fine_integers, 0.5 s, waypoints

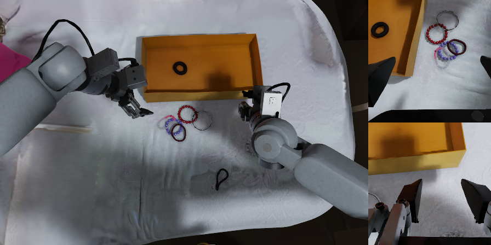R 535 -162 100, 61 -4 -79, -9 -100 -2, 49. L 534 129 181, 11 -56 -82, -98 -17 -1, 98. Camera 125 54 1104, 34 -2 -94, -5 -100 0
53466,-16235,10049,29532,-1462,10166,4863,53432,12897,18119,20574,-17345,6503,9828

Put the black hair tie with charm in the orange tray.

36389,-8110,7124,29678,-2984,8105,5042,44762,26942,28637,22002,-13008,9954,9839
